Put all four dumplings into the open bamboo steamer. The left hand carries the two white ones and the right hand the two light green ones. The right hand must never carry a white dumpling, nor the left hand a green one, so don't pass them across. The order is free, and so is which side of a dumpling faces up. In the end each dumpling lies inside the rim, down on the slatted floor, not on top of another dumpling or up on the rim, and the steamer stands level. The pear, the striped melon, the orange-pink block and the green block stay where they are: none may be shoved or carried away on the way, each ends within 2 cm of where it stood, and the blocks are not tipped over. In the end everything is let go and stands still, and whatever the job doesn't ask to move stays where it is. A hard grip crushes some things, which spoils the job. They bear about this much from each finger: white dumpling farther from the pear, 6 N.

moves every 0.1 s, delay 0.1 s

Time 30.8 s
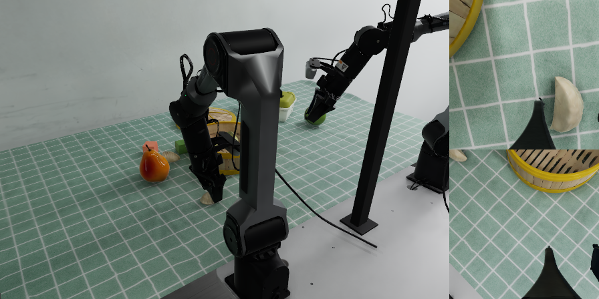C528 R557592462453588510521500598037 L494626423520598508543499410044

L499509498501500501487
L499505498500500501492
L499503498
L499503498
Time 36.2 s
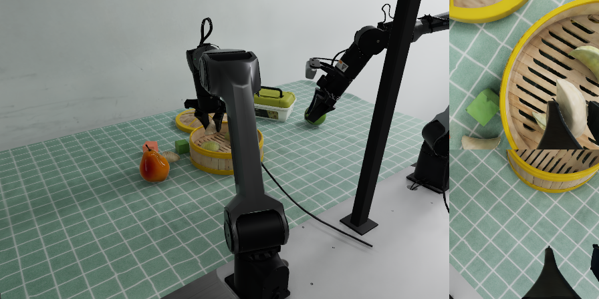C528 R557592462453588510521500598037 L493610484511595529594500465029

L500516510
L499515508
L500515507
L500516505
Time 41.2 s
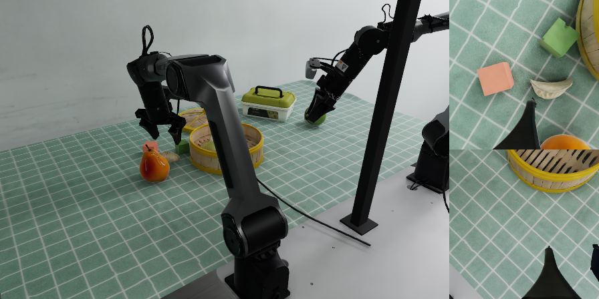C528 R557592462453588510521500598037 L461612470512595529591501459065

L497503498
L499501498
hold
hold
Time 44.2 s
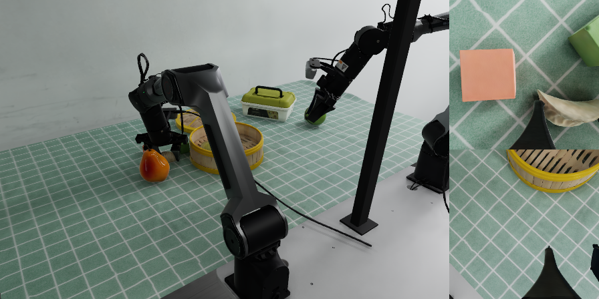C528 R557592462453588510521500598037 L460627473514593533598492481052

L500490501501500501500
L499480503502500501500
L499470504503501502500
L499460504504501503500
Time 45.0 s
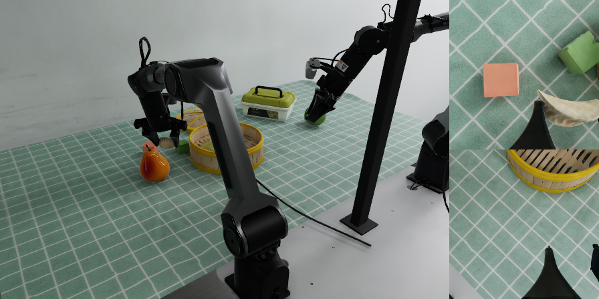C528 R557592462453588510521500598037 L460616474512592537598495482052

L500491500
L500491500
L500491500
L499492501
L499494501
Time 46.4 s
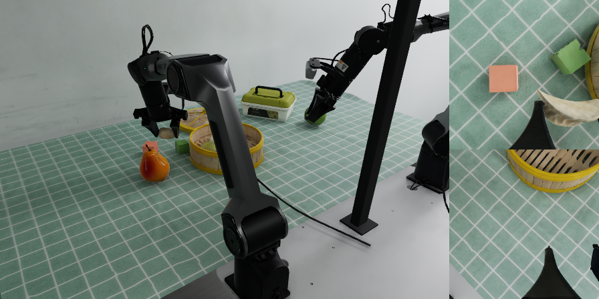C528 R557592462453588510521500598037 L463607474510593536599495486052

L531493501494490497500
L534498501493487497500
L531500500493487497500
L535504498492486497500
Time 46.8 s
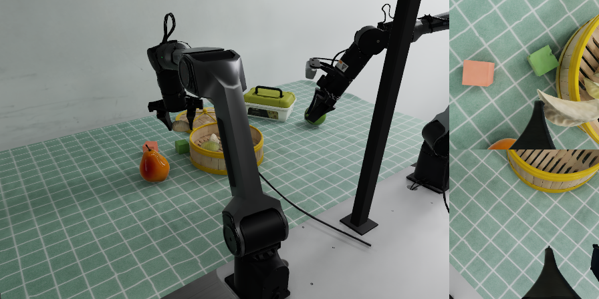C528 R557592462453588510521500598037 L474603475509595531600491498052

L538506497492484498500
L532507497493486499500
L534508496494485500500
L536509495493484500500
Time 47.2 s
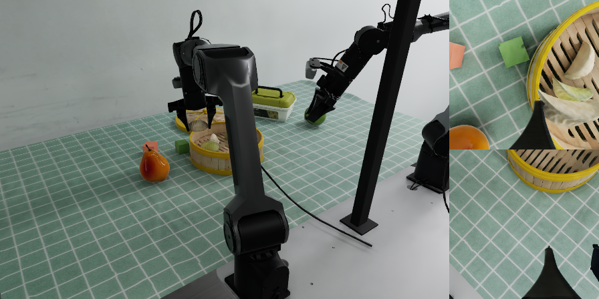C528 R557592462453588510521500598037 L485604475505597525599491514052

L530508496495486500500
L531510496496485501500
L533513494495483502500
L526512496497486502500
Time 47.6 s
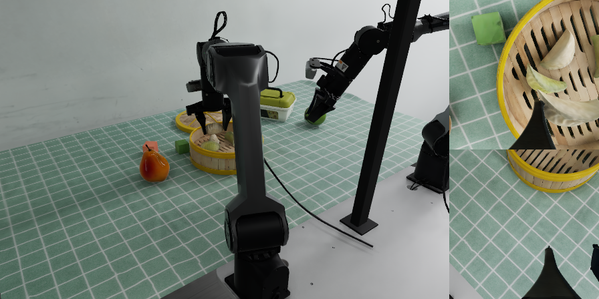C528 R557592462453588510521500598037 L497607473501598519594493532052

L524515497498488502500
L520517498498489502500
L517517498499490503500
L513518499499493502500
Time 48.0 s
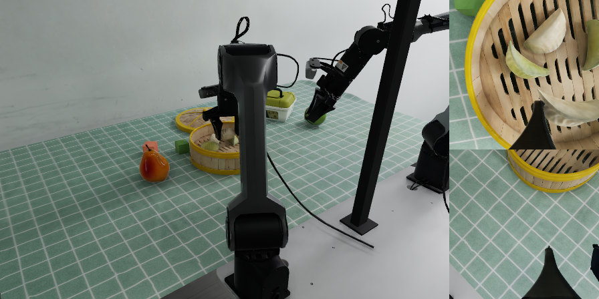C528 R557592462453588510521500598037 L505610472496599516589497545052

L508521499499496501500
L504520500499497501500
L503520500498498501500
L503519500
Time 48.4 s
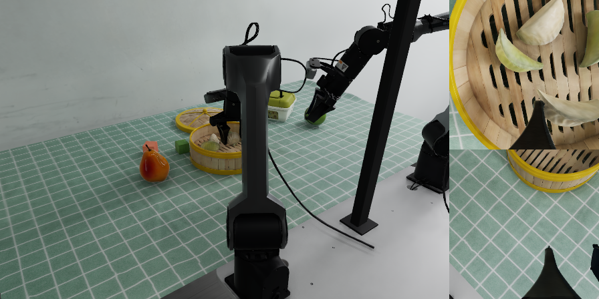C528 R557592462453588510521500598037 L507613472494599516587497548052

L502518499
L501518499
L500518500
L500516500
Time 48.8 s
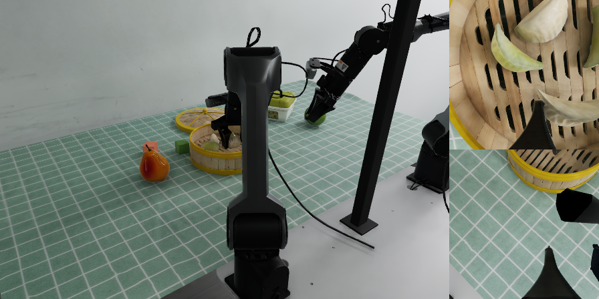C528 R557592462453588510521500598037 L507616472494599516587498549052

L500514499
L500511499
L500510499
L500509499
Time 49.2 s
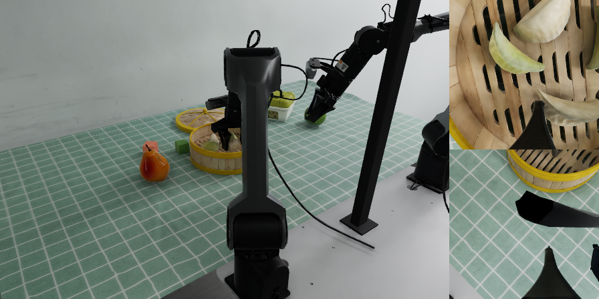C528 R557592462453588510521500598037 L507617472494599516587498549052

L500509499
L500508499
L500505500499500500516
L500502500499500500516
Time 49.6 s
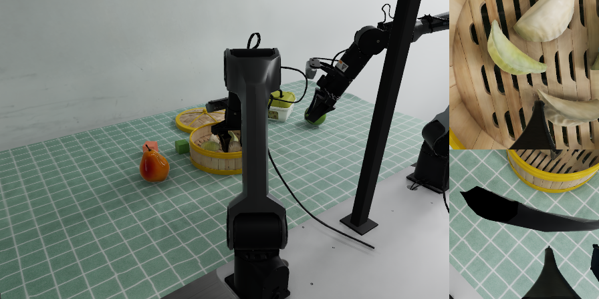C528 R557592462453588510521500598037 L507620472494599515587498549058

L500500500500499500509
hold
hold
hold
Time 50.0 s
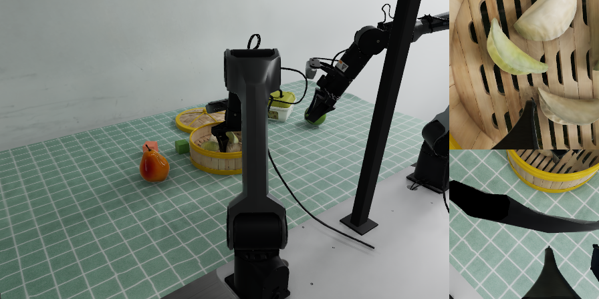C528 R557592462453588510521500598037 L507620471494599514587499549067

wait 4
L500491500
L500483500
L501467499502500500500
L502454498504501500500
L502445496508501500500
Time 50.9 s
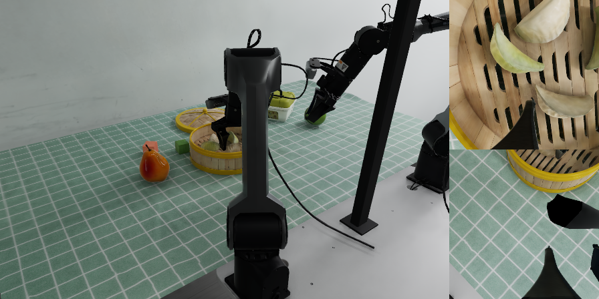C528 R557592462453588510521500598037 L508613472493598516587498550067

L502442495510501500500
L502451495509500500500
L502461496508500500500
L501477497504500500500
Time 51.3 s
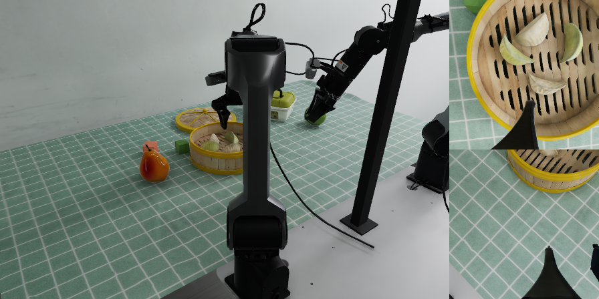C528 R557592462453588510521500598037 L508596471493596527587492549067

L500488498
L500494499
L500496499
L500496499
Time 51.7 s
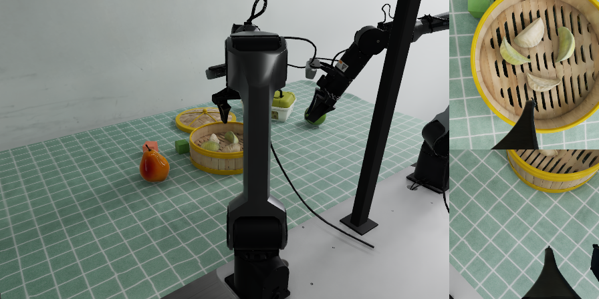C528 R557592462453588510521500598037 L508595470493596527587492549067

L500497499
L500497500
L500498500
hold
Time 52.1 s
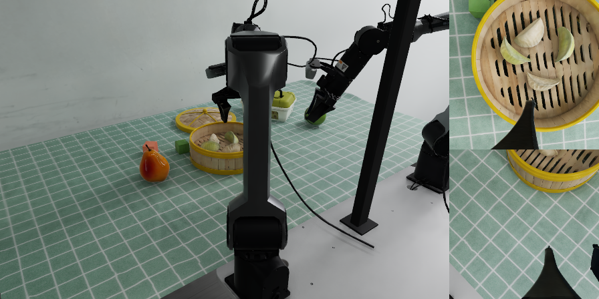C528 R557592462453588510521500598037 L508594470493596527587492549067

hold
hold
hold
hold
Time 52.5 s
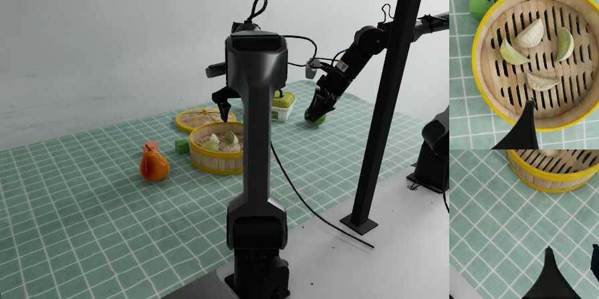C528 R557592462453588510521500598037 L508594470493596528587492549067

hold
hold
hold
hold
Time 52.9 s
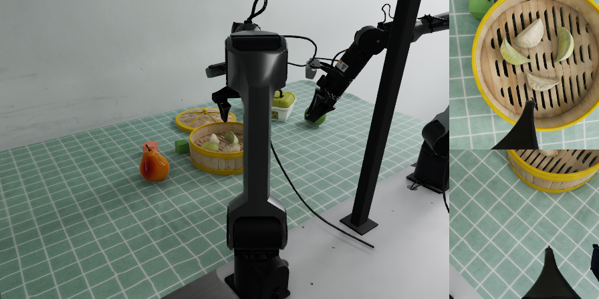C528 R557592462453588510521500598037 L508594470493596528587492549067

hold
hold
hold
hold
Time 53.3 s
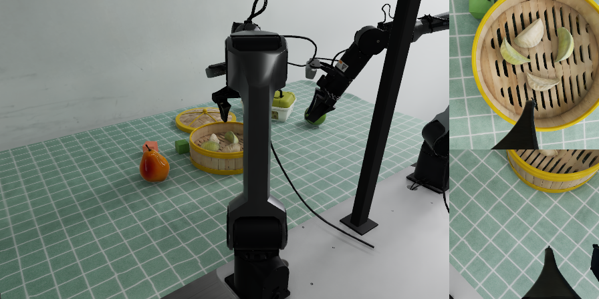C528 R557592462453588510521500598037 L508594470493596528587492549067

done
